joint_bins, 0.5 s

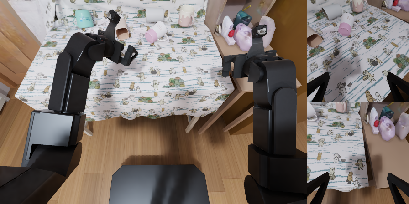R joints -10 11 -3 -113 -3 3 68, 578 -274 169, 82 -10 -56, -1 -99 16, 99. L joints 26 -13 -9 93 28 -23 -63, 649 132 169, 68 -46 -57, -58 -81 -3, 99. Torso joints 80. Base. Camera 218 27 515, 49 0 -87, -1 -100 -1

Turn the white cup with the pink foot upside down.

128 128 128 128 128 128 128 253 128 128 128 128 128 128 128 252 128 148 125 128
